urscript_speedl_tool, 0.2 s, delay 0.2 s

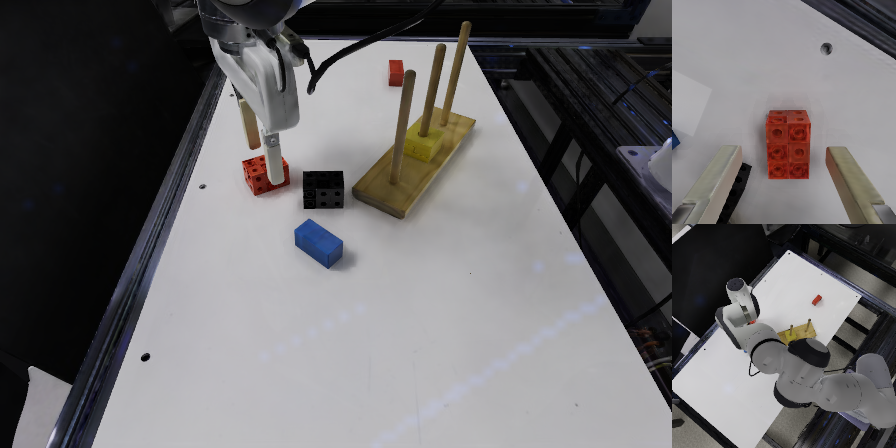R -95 348 456, 0 100 -1, -48 1 88, 72. Camera 402, 2 73 68, 100 -2 0

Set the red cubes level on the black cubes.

speedl(in_tool([-0.003, -0.003, 0.023, 0.00, 0.00, 0.00]), a=5)
rq_move(20)
